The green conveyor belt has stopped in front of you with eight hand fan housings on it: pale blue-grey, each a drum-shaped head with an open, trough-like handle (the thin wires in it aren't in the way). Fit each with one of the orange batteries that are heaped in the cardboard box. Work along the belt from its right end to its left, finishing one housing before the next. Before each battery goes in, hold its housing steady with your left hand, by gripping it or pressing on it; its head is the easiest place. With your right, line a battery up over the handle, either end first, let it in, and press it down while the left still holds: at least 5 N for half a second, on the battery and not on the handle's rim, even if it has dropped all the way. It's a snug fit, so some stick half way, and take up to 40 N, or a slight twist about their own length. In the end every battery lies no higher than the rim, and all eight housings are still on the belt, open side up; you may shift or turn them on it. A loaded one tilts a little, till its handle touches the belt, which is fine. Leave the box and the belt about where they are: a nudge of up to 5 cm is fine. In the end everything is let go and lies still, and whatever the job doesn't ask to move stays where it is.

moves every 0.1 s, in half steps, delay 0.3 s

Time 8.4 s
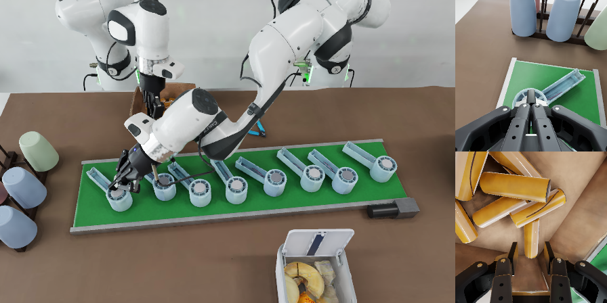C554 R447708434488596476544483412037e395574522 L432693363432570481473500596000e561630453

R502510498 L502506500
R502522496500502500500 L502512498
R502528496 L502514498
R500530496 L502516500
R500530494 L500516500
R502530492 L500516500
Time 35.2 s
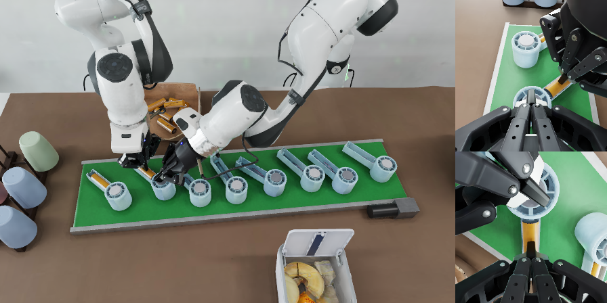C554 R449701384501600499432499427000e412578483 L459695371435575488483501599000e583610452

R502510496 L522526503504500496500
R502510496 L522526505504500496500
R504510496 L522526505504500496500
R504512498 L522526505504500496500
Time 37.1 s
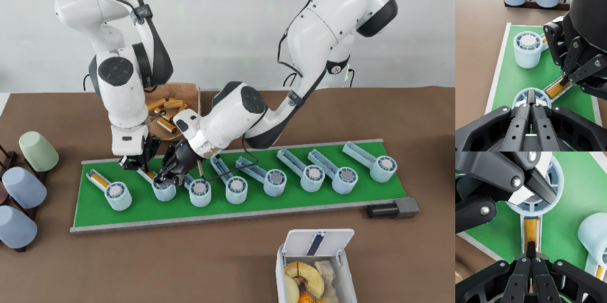C554 R449702384500600500432500427000e412578483 L460696370434574488482501598000e583610452

R498426672506494512500 L598436493502508492500
R491456692506496514500 L624446492502508492500
R483474698503496518500 L630468498502508492500
R477480695503496518500 L626486510502508492500
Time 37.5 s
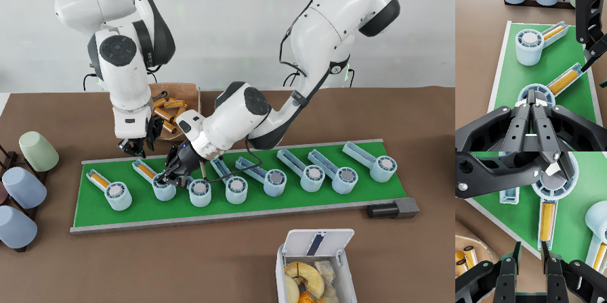C554 R451691394498600506435503424028e409576491 L463694369435575489484500599000e585610452

R473484691501496518500 L595500521504506494500
R474486687501496518500 L565508530504504496500
R474518663499498516500 L537498535
R477550639498500512500 L519486535
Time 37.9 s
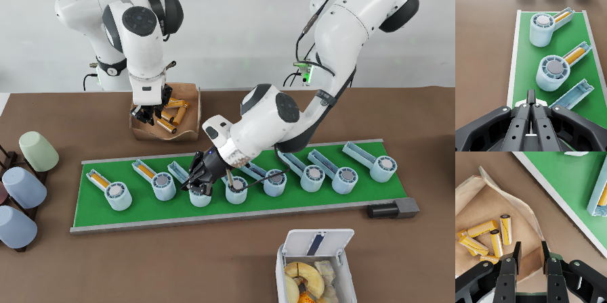C554 R453689421492599513438505422028e403573508 L479693363436576491488501599000e594607452

R479576593496502508500 L513478530
R482590553494504504500 L513478528
R487576524494506502500 L515478527
R492562510496506500500 L515478527
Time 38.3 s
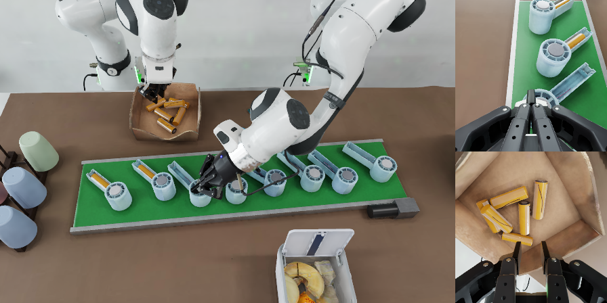C554 R452693445484597516441503420028e398574519 L484696363437577493489500599000e597606451

R498536502496506502500 L517478523
R500516498496506502500 L517478517
R500502496496504502500 L514480510
R500496496494504502500 L506486506
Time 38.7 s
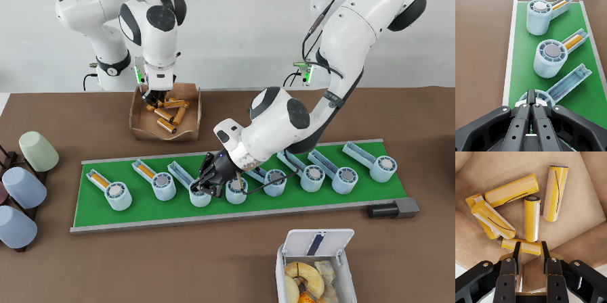C554 R450705450483597515441502420028e399574519 L484696365436577494489499599000e597606452

R500492496494504500500 L500494502
R500492496494504500500
R498492498496504502500 L496504498
R496492498 L496504496
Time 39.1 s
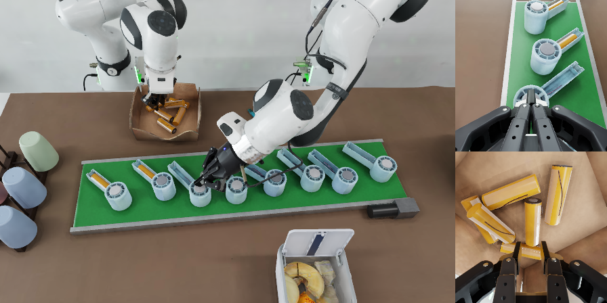C554 R450707450483597515440502420028e400573517 L486693367437578493489500599000e598602455

R496492498 L496504494
R494492496 L496504494
R494492496 L496504494
R494494498 L496504494
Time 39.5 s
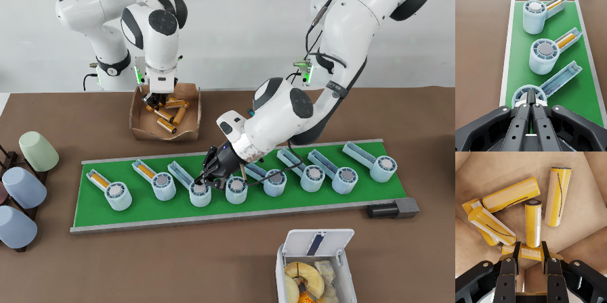C554 R450707450483597515439501421028e400573517 L486693367438578493489500599000e598602455

R494494498 L496502494
R494498502 L494502494
R494500502 L494500494
R496500504 L494500494
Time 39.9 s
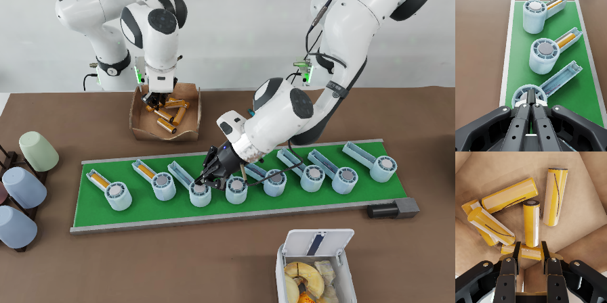C554 R450707449484598514438501421028e400573517 L486693367438578493489500599000e598602455

R496502502 L494498494
L494498496
L494498498
L496498500
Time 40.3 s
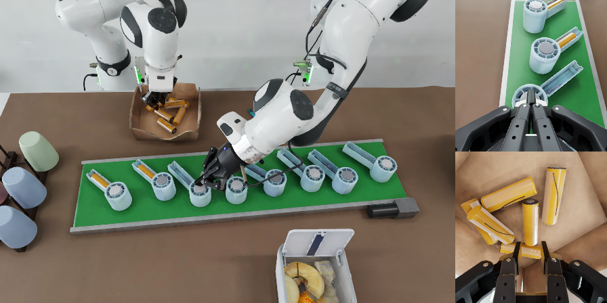C554 R450706449483598514439500421028e400573518 L486693367437578494489499599000e598602455

L496498502
hold
hold
hold
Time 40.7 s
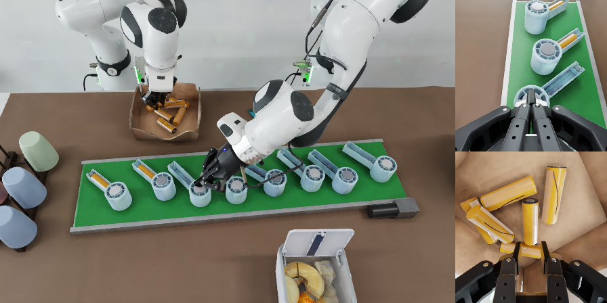C554 R450706449483598514439500421028e400573518 L486693366437577493489499599000e598602454

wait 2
R500512500 L502508500
R500524500 L502514500
R502536498 L502516500
R504546496 L502518500
R506550496 L502518498
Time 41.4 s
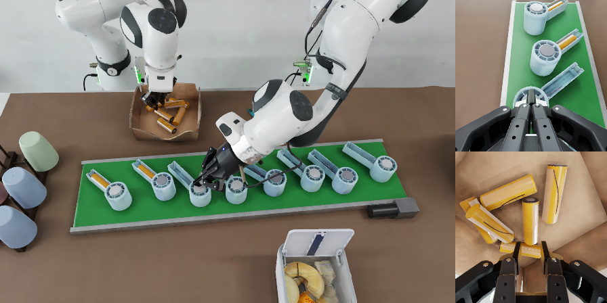C554 R449707450482597514439500421028e400573518 L485693367437577494489499599000e598603454

R508552494 L502516496
R510542494 L502516496
R510530492 L502516494
R510522492 L500512494
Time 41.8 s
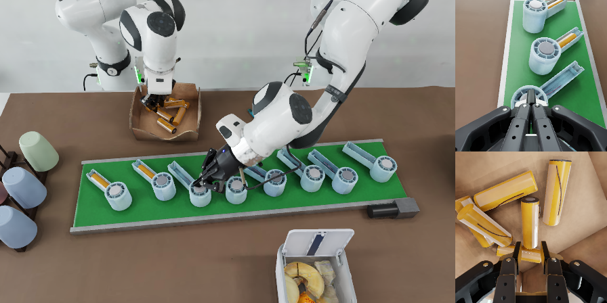C554 R448710450483598513439500421028e401573517 L485695367437577495489498599000e598603453

R510516492 L500510494
R512514492 L500510494
R512514492 L500510494
R510512494 L502510494
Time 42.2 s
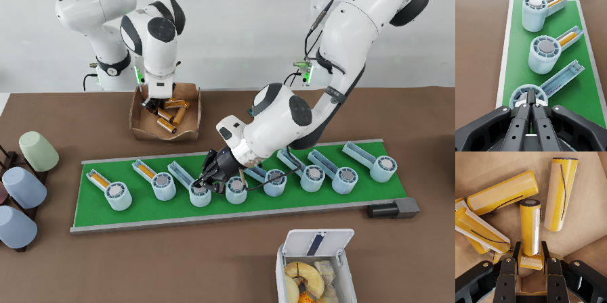C554 R448713450483598514439500421028e402573514 L485696367437577495489497599000e598604453

R508510494 L502510494
R506504494 L502510496
R506500494 L504510496
R504498496 L504510498
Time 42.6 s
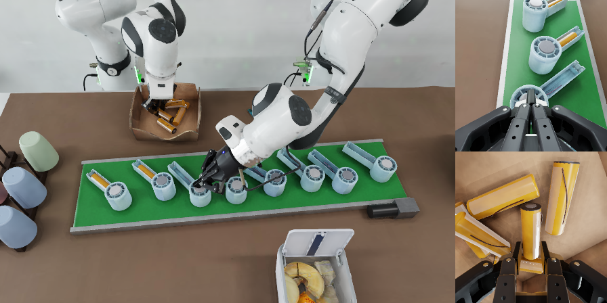C554 R449715450483598513439500421028e403573513 L485696367437577495489498599000e598604453

R502496498 L506510500
R500496500 L506510500
R498496502 L506510500
R498496502 L506510500
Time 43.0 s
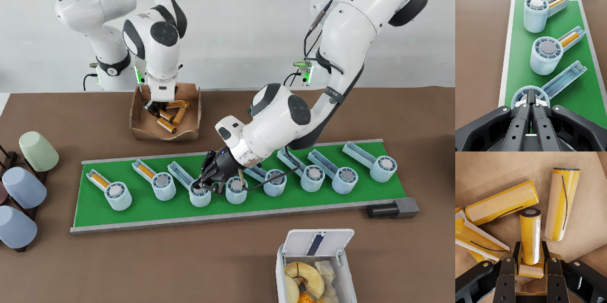C554 R450715449483598514439500421028e404573511 L485696367437577494489499599000e597604453

R498496502 L506510500
R498496502 L506510500
R498496502 L506510500
R498496502 L506510500
R498496502 L506510500
R498496502500500500472 L506510502
R498496502498500500472 L506512502
R498498502498500500472 L506514502
R498498500498500500479 L506516504
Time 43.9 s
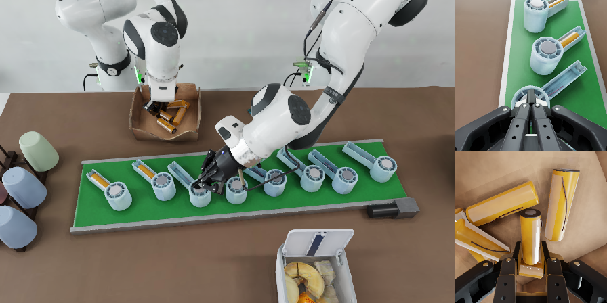C554 R450715449483597514439501421028e404573511 L485696367437577493489499599000e597604453

R498474500498500500479 L506518504
R498452500500500498479 L506520506
R498406500 L506520506
R500370500 L506520506
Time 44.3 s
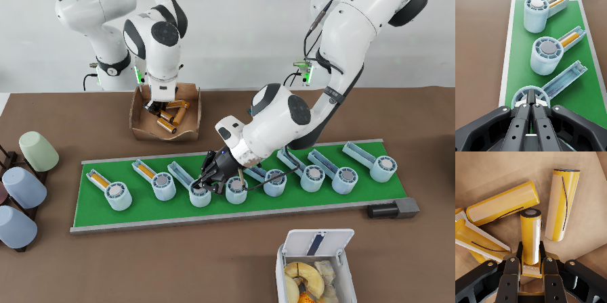C554 R450715449482597514439500421021e404573511 L485696366437577493489500599000e597604453

R509348480496502492490 L506520506
R515342462494504488490 L506520508
R529380421493506484490 L506520508
R538422385493506482490 L506520508
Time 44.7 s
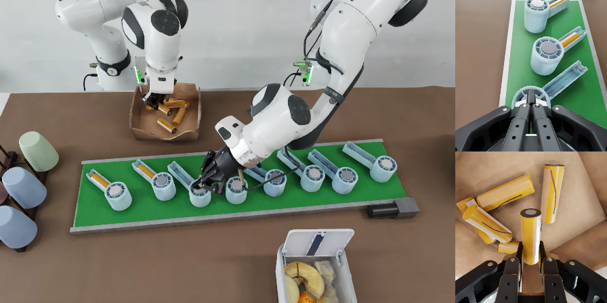C554 R449703449480597514438499422021e400574518 L485696366437577493489500599000e597604453

R545468357495508482490 L506520508
R549498340497508482490 L506520508
R556516324499506484490 L506520508
R558524318498506486490 L506520508
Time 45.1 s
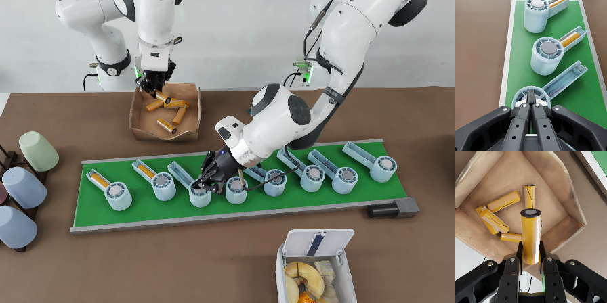C554 R452683438487599507434496425021e396575524 L485696366437577493489500599000e597604453

R560526314496504486490 L506520508
R560526314496504488490 L506520508
R560542330496502490490 L506520508
R559558344498500492490 L506520508
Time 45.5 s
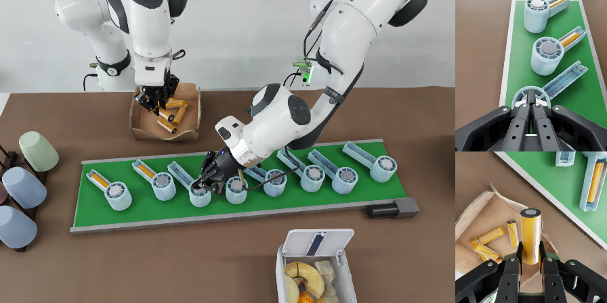C554 R458680416495600502429498430021e403573511 L485696366437577493489500599000e597604453

R552576378 L506520508
R547590404 L506520508
R536584433502494498490 L506520508
R528572451502494500490 L506520508
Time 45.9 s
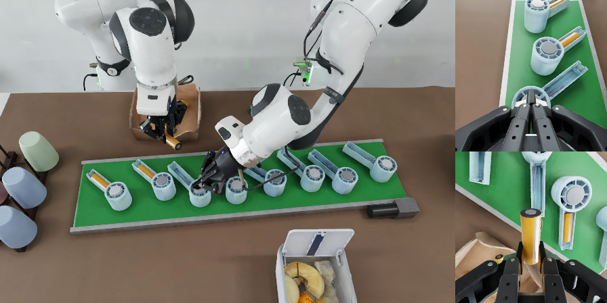C554 R466683394499600499426499433021e411576493 L485696366437577493489500599000e597604453

R517548467500494500490 L506520508
R513530476 L506520508
R509522482 L506520508
R508518486 L506520508
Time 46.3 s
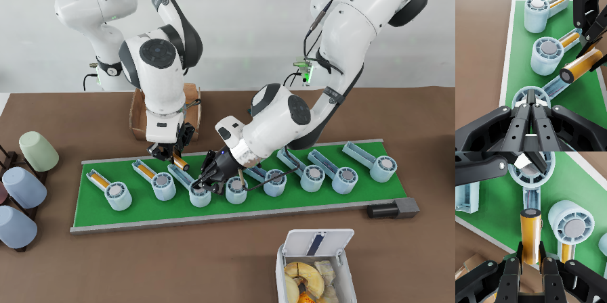C554 R470693386499600501426500433021e416579482 L485696366437577493489500599000e597604453

R506520486 L506520508
R506520488 L506520508
R506518490 L506520508
R504512492 L506520508
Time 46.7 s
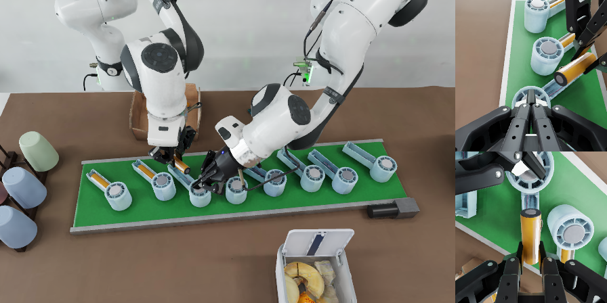C554 R471694384500600500426500433021e417580480 L485696366437577493489500599000e597604453

R502504496 L506520508
L506520508
R500496502 L506520508
R498496502 L506520508
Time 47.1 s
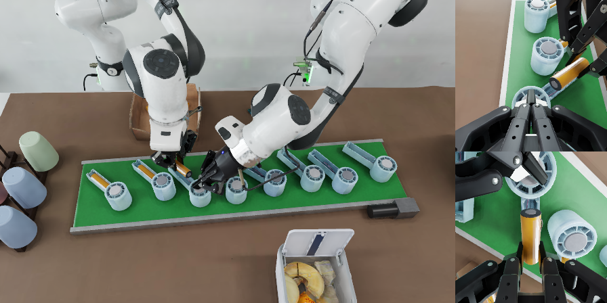C554 R471696383500600500427500431021e418581478 L485696366437577493489500599000e597604453

R498496504 L506520508
R498496504 L506520508
R498496504 L506520508
R498496504 L506520508
R498496504 L506520508
R498496504 L506520508
R500502504 L506520508
R500508504 L506520508
R500516504 L506520508
R500522504 L506520508
R498528506 L506520508
R500532506 L506520508
R500530504 L506520508
R500526502 L506520508
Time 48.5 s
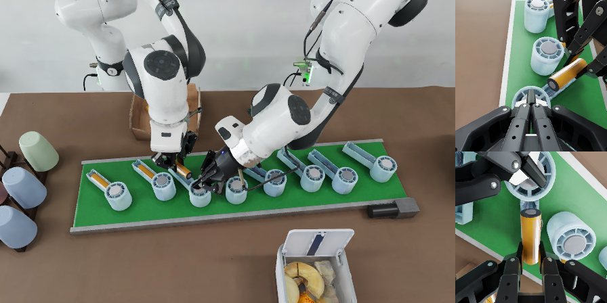C554 R471697382499600500428500431021e418582478 L484696366437577493489500599000e597604453

R500522502 L506520508
R500518502 L506520508
R500514502500500498514 L506520508
R500512500500500498507 L506520508
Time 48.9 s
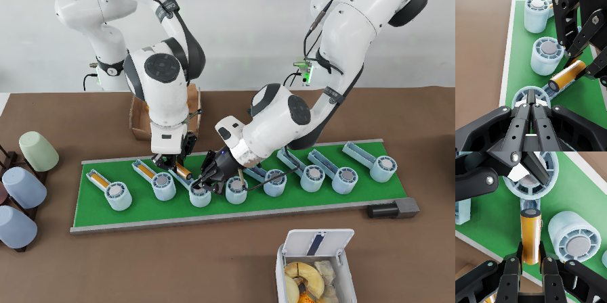C554 R471699383499600500428500431021e418582477 L484696366437577493489500599000e597604453

R500510500500500498507 L506520508
R500508500 L506520508
R500492502 L506520508
R500474502 L506520508
